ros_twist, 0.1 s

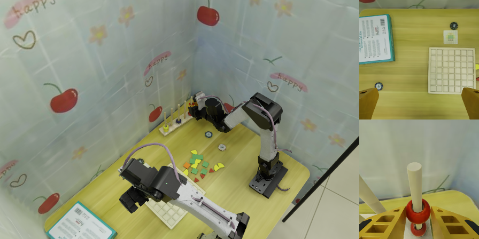R 473 -274 104, 92 -20 -33, -21 -98 0, 26. L 272 271 320, 49 0 -87, -2 -100 -1, 94. Camera -75 471 1211, 39 -46 -80, -76 -65 0

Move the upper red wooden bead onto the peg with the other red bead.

right_twist: {linear: {x: 0.001, y: 0.005, z: -0.084}, angular: {x: 0.00, y: 0.00, z: 0.00}}
right_gripper: {position: 0.021}
left_twist: {linear: {x: 0.000, y: 0.000, z: 0.000}, angular: {x: 0.00, y: 0.00, z: 0.00}}
left_gripper: {position: 0.094}
